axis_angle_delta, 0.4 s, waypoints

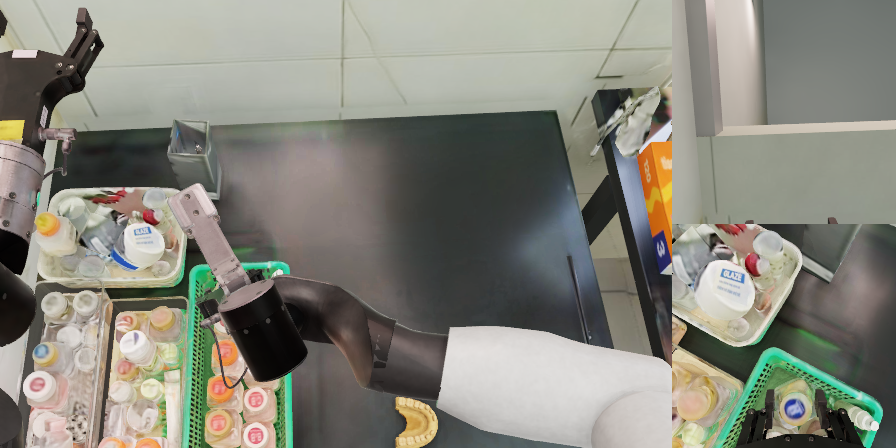R 427 164 71, 49 29 -82, 51 -86 0, 39. L 539 287 431, 100 0 2, 0 -100 0, 71. Camera 111 23 897, 44 0 -90, 0 -100 0

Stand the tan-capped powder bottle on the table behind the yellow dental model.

right position: 0.0 0.0 0.0; rotation: 0.19 -0.59 -0.78 0.1; gripper: 0.0
left position: 0.0 0.0 0.0; rotation: -0.58 -0.81 0.09 0.1
